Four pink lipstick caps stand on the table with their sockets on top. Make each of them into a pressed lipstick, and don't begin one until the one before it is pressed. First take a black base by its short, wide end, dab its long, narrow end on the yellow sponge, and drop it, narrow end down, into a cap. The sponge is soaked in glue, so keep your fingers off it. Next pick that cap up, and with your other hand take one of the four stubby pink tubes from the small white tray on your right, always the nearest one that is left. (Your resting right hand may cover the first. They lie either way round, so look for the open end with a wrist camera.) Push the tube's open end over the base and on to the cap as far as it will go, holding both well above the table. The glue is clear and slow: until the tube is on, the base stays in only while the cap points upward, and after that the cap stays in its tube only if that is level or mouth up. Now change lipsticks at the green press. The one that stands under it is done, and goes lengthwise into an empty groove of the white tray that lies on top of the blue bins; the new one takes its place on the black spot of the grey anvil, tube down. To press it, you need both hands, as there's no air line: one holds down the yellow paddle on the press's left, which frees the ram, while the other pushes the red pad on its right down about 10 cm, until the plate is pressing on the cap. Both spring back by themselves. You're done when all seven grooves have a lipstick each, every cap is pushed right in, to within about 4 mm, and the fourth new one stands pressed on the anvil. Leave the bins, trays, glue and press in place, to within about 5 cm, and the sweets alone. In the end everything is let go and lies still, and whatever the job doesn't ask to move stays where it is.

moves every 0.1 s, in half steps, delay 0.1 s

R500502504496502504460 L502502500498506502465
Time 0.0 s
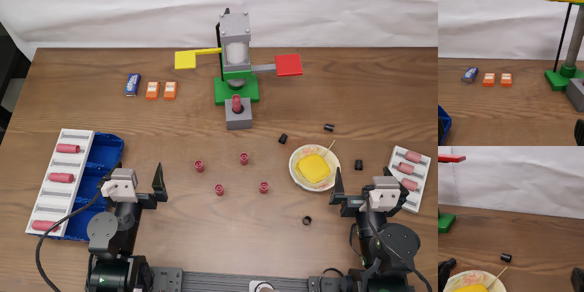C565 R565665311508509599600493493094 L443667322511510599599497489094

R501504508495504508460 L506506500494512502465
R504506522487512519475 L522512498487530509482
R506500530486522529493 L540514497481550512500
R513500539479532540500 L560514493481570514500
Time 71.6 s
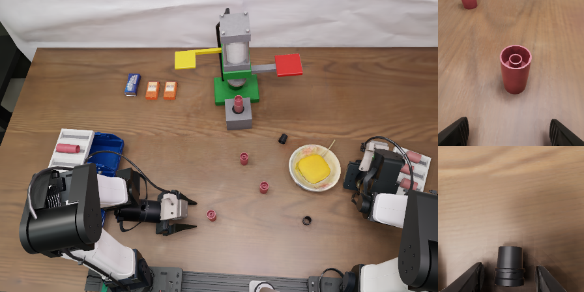C565 R582712329517576563597499475041 L469711296586551499500498400058

R500504498
R500504498
R500502498
R500502496
R498502498
R500502498
R500502498498500500471
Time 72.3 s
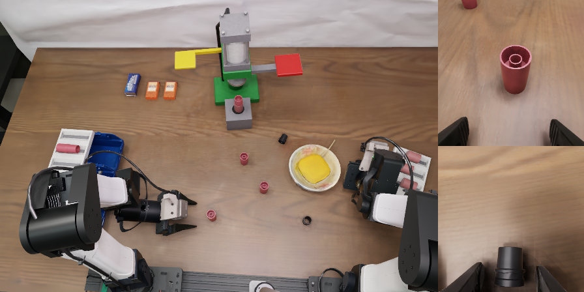C565 R582712329517576563597499475041 L469711296586551499500498400058

R500502498498500500471
R496502498498500502486
R496502498498500502494
R496502500498500502494
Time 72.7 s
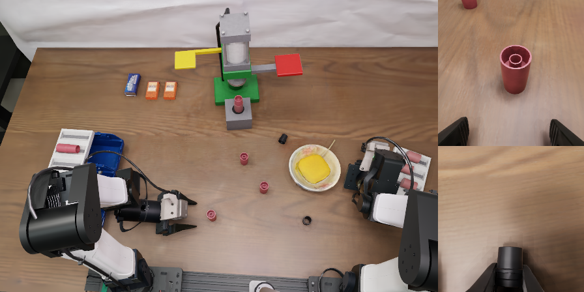C565 R582712329517576563597499474018 L469711296586551499500498400058

R496500500500498500494
R496500500500498500504
R496502498
R496502498
R496502498
R496482504504500500500
R499464512510500499500
R501438514512500497500
R501418518514498497500
R504418528518498497500
R507430540522500494500
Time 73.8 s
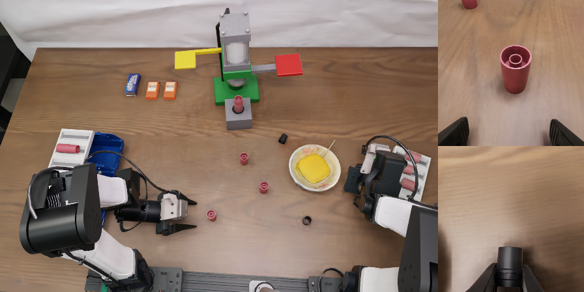C565 R581710325516579560597499475019 L469711296586551499500498400058

R509444539520500494500
R509448537518500495500
R509448537518500495500
R509448537518500495500
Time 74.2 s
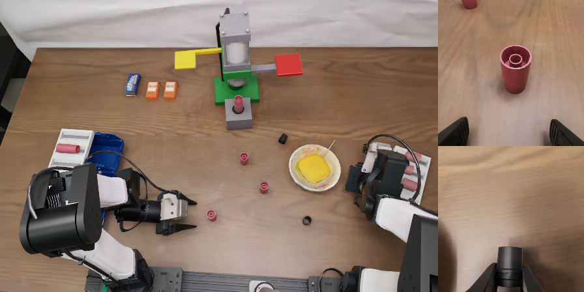C565 R581708326516578561597500475019 L469711296586551499500498400058

R507458532516500495500
R503474518508500497500
R503488510
R504492506
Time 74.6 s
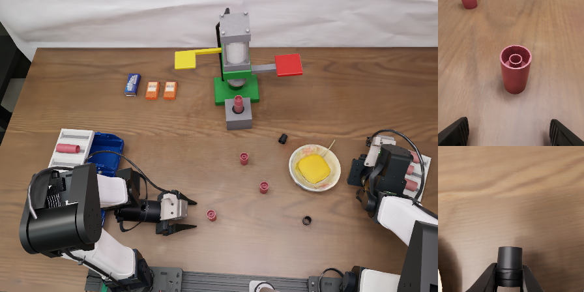C565 R582703330518573566597499475019 L469711296586551499500498400058

hold
hold
hold
R492500501496504506500
R486498501493508511500
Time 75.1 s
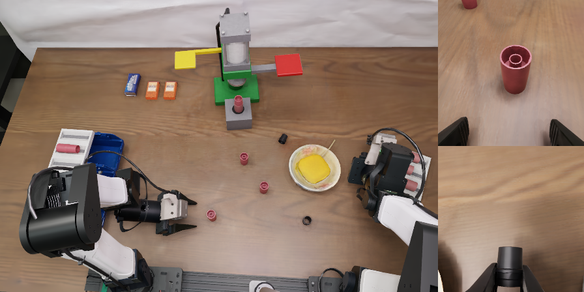C565 R582702330518573566597500474019 L469711296586551499500498400058

R472492502484520525500
R460484507477530536500
R453478512472544546500
R451476514470552553500
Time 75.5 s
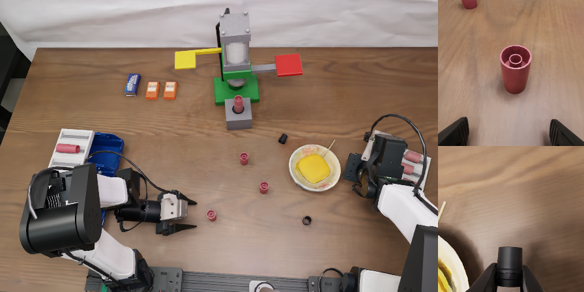C565 R577702329511584553594509466019 L469711296586551499500498400058

R447486512466556557500
R443498509461558559500
R434498507461558563500
R431496510461556565500
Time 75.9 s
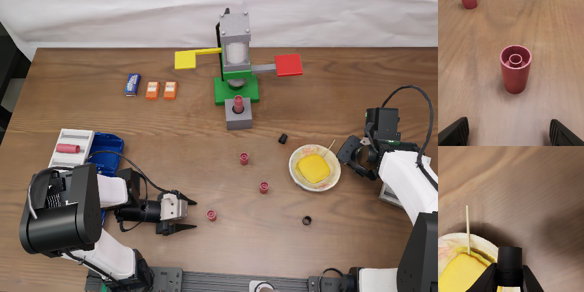C565 R570697330500595532576521439019 L469711296586551499500498400058

R426498508459556566500
R424502508457556568500
R422508506455556568500
R422512504455556570500
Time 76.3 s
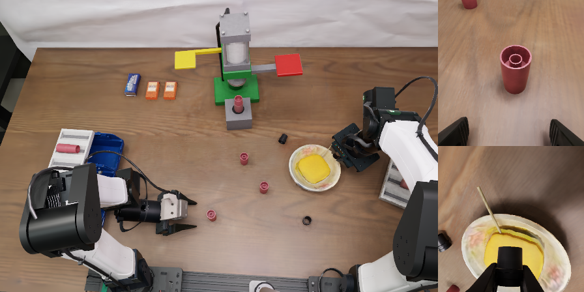C565 R561695331477596515548524416019 L469711296586551499500498400058

R428522502455550564500
R434528497455546560500
R451542490459532543500
R467552485464522531500
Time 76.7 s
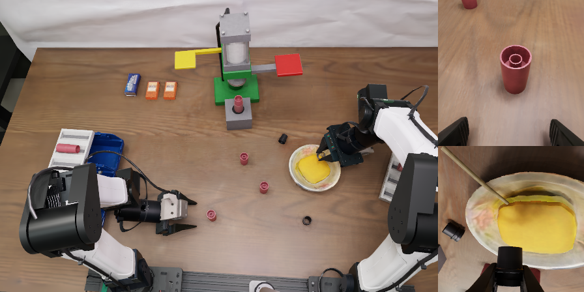C565 R552698332453588504520515403019 L469711296586551499500498400058

R480554482470512521500
R486550481475508514500
R493544483479504510500
R495538484483504507500
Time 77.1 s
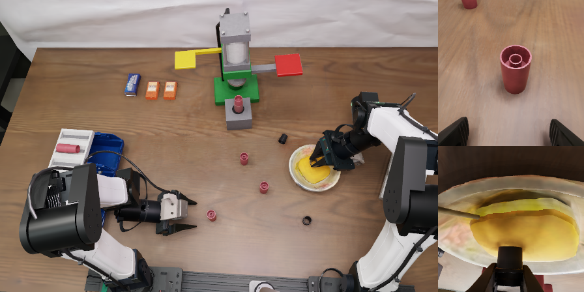C565 R549704330446584496513504401019 L469711296586551499500498400058

R495530486485502507500
R497528486487502507500
R497512490494502504500
R498498496500502502500
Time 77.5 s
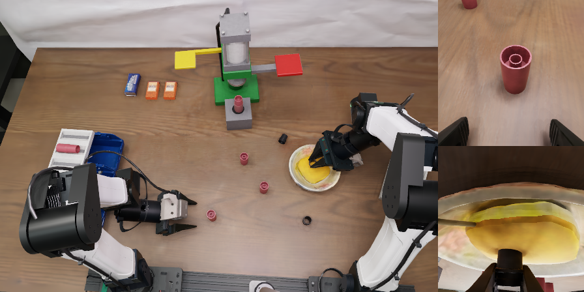C565 R549705330445583495512502401019 L469711296586551499500498400058

R486466497508496501500
R474436498516490503500
R434426477512476505500
R392434455503462510500
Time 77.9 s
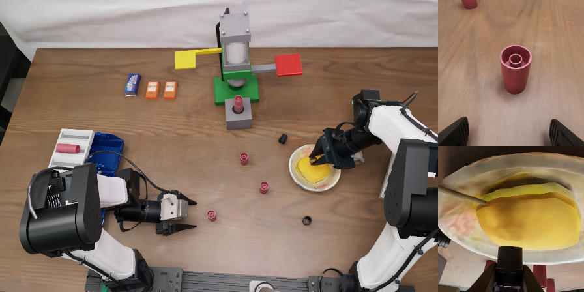C565 R547699330445584498513506401019 L469711296586551499500498400058

R360456437493450515500
R352468430489446517500
R348476428487444517500
R348482426485444517500
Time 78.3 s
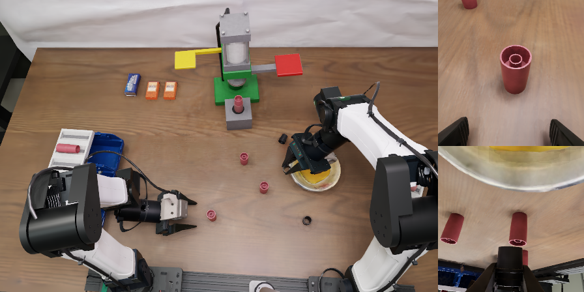C565 R525692320445581479539503408019 L469711296586551499500498400058

R348494426481444518500
R351508422477446516500
R353520422475448516500
R357526421477450516500
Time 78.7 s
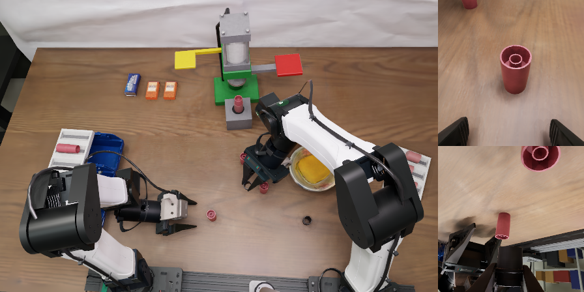C565 R500689309450575457566501425019 L469711296586551499500498400058

R380530433479458514500
R405530443481466512500
R445524466485480507500
R472520478488490505500
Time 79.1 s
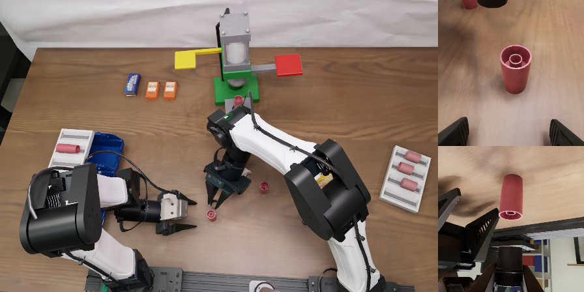C565 R481692300459569441582500442019 L469711296586551499500498400058

R489516487490496503500
R493516489490498503500
R495516488490498503500
R495516488492496501500
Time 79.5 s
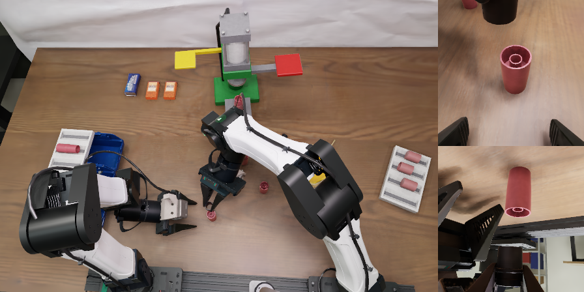C565 R479692299459568440583501444019 L469711296586551499500498400058

R495518488492496501500
R495518488492496501500
R497516488492498501500
R499508492
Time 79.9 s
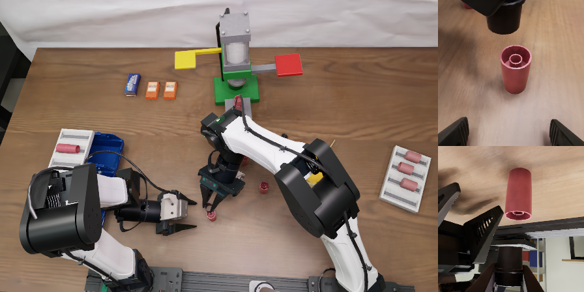C565 R478693298459567438583500445019 L469711296586551499500498400058

R500502494
R502502496
R502504496
R504504498
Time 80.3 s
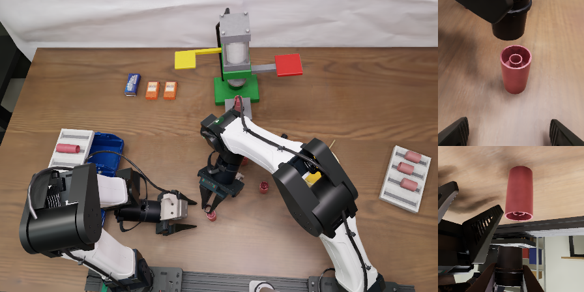C565 R478693298458566437583500445019 L469711296586551499500498400058

R504504498
R504504498
R504502498
R502502498
R502502498
R502502498
R502504498504500502500
R500502500510500505500
R498506502511500507500
R496500504510500505500
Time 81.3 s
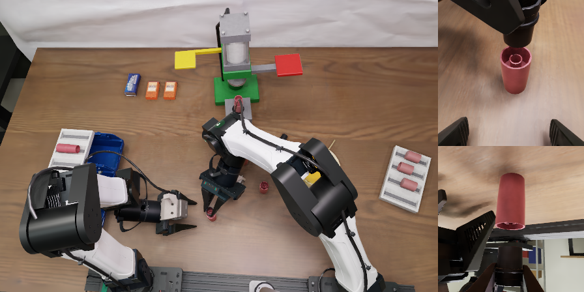C565 R479696296459565437583499445019 L469711296586551499500498400058

R496496504508500503500
R496496504506500504500
R496494506506500504500
R497492508508500503500
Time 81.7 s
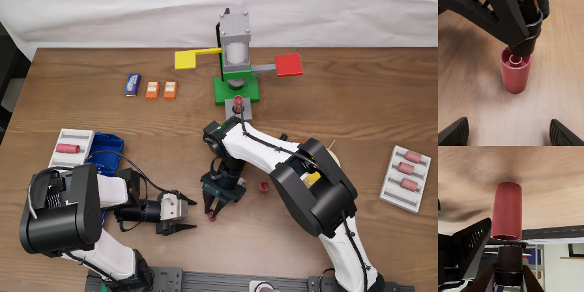C565 R479698296459566437584499445019 L469711296586551499500498400058

R495492508508500503500
R495490508508500503500
R495490508506500504500
R497490508506500504500
R497490508506500502500
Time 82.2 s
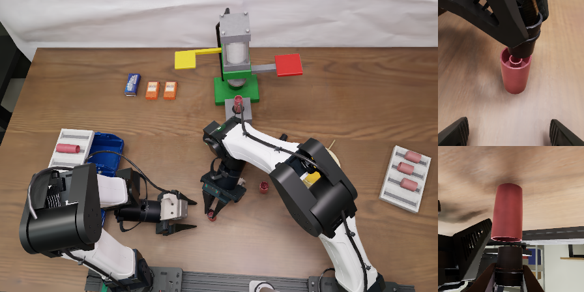C565 R479698296459566437584500445019 L469711296586551499500498400058

R496490506506500502500
R496490506506500502500
R498490504
R498488504
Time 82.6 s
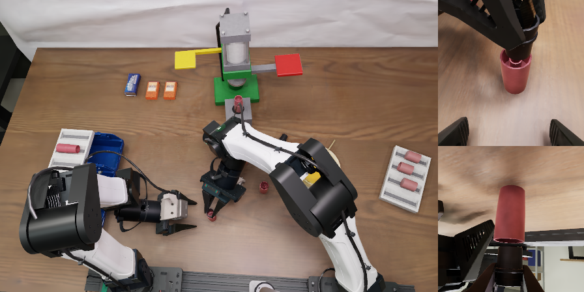C565 R479698296459566438584501445019 L469711296586551499500498400058

R498492502
R498496502
hold
hold
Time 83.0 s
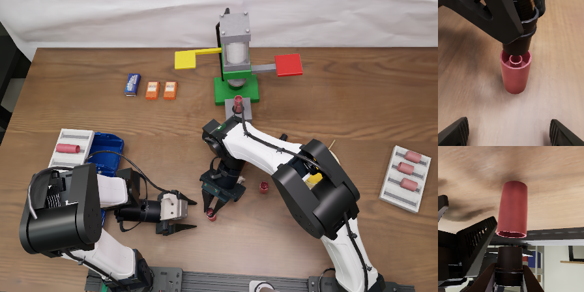C565 R479697297458567439584502445019 L469711296586551499500498400058

hold
R496500504
R496500504
R496500504
R496500504
R496500504
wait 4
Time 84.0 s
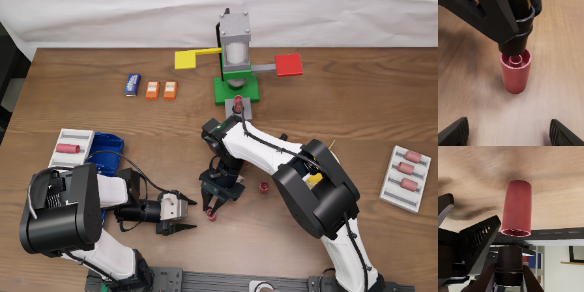C565 R478697297458567439584503445019 L469711296586551499500498400058

R500504498
R502504498
R502504498
R502504498
R502504498
R502512498496500498500
R504520496494500496500
R505530494492500495500
R507538493489502491500
R507536493489502493500
R505530494491500493500
R505522494494500495500
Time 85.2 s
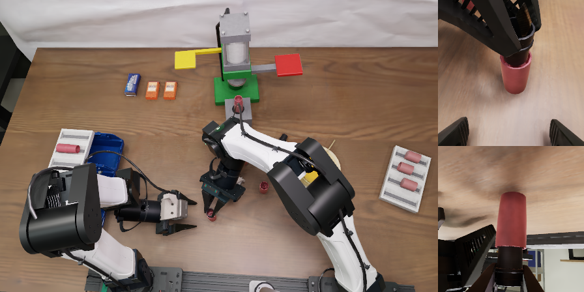C565 R479700297460567437584499445019 L469711296586551499500498400058

R504518496
R502514498
R502514498
R502514498
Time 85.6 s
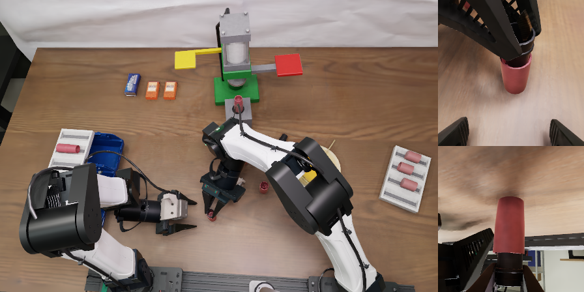C565 R479701296460566437584498445019 L469711296586551499500498400058

R502512498
R500506500
hold
hold
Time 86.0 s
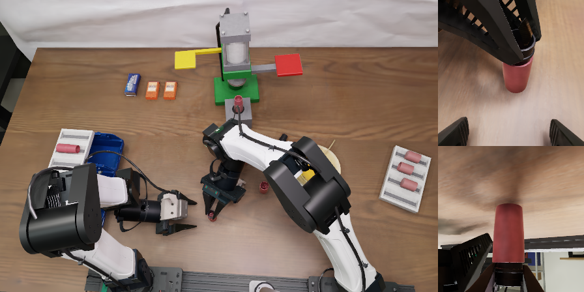C565 R479702296461566436584497445019 L469711296586551499500498400058

R500502500500500500528
R500502500500500500528
R502500500500500500515
hold
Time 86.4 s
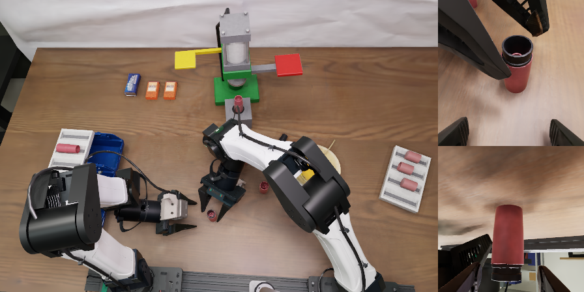C565 R479703296461566436584496445045 L469711296586551499500498400058

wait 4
R498484502504500504500
R496470504507500507500
R501444514511502509500
R504418526513502511500
R547416532515514507500
R587430539516526501500
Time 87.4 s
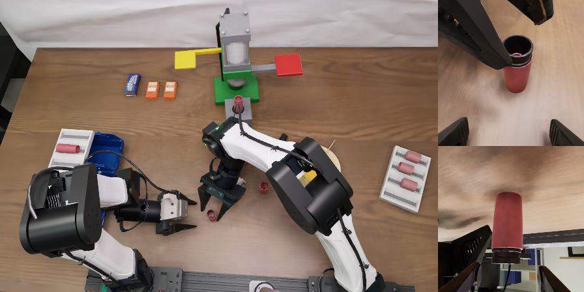C565 R479698297460566437583498445045 L469711296586551499500498400058

R637458535511542491500
R659482527509548483500
R668496519506552477489
R668498517506552475489
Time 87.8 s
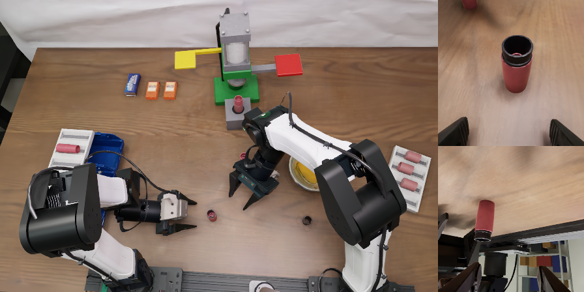C565 R500693302450571450569497427043 L469711296586551499500498400058

R668498515508552475495
R670502514508552475500
R672504512508552475500
R671504510506550473500
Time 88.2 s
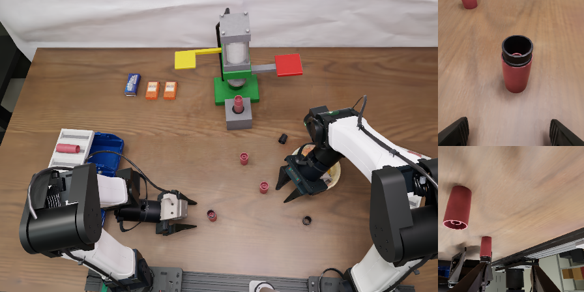C565 R528693306445577468541492409035 L469711296586551499500498400058

R671504508506548473500
R671504504506546473500
R670504498504546474500
R668502498504544474500
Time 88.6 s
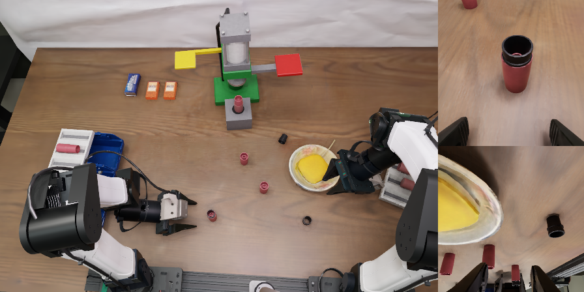C565 R556694309448584487509491401035 L469711296586551499500498400058

R669500504504544474500
R674498514506546471500
R674504512502546474500
R673506510500548474500
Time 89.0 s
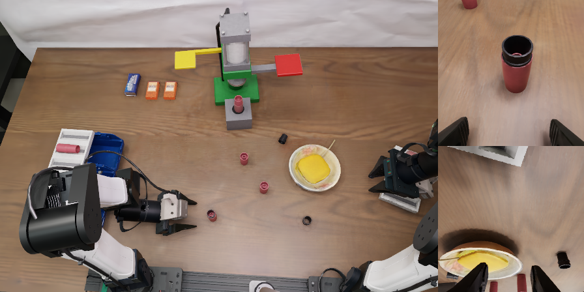C565 R584694311457590503479494402035 L469711296586551499500498400058

R653514508498544478500
R631520505498540480500
R580532500497526488500
R542540497496516494500
